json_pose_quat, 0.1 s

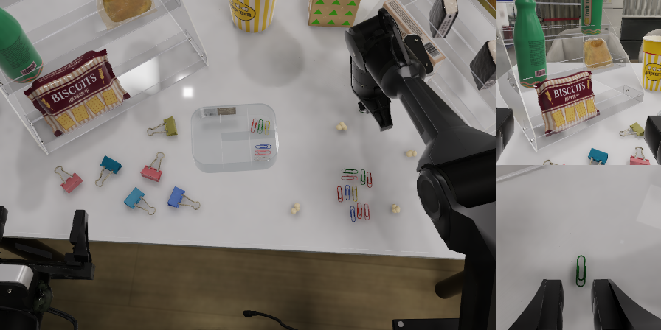R 451 -190 44, 11 -19 -98, -96 -29 -5, 17. L 180 289 178, 100 -1 -3, -1 -100 -6, 90. Camera 7 6 850, 36 1 -93, 4 -100 0
{"right": {"position": [0.451, -0.190, 0.044], "rotation": [0.043, 0.797, -0.594, 0.102], "gripper": 0.017}, "left": {"position": [0.180, 0.289, 0.178], "rotation": [0.017, -0.719, 0.027, -0.695], "gripper": 0.090}}

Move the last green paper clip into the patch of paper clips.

{"right": {"position": [0.453, -0.195, 0.033], "rotation": [0.047, 0.798, -0.593, 0.096], "gripper": 0.019}, "left": {"rotation": [0.016, -0.719, 0.026, -0.695]}}
